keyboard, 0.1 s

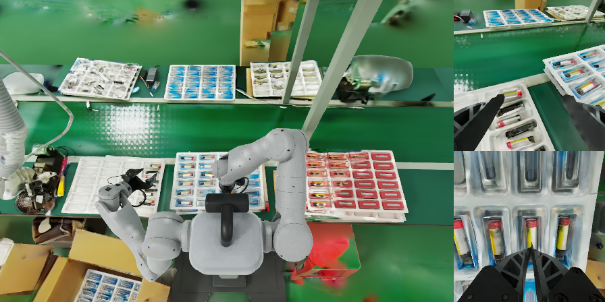R -15 1186 422, 0 100 -1, -4 -1 -100, 5. L -406 1132 504, 35 59 73, 92 -6 -39, 82. Camera 1280, -1 88 48, 100 2 0

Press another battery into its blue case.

R> r1 w11 x1
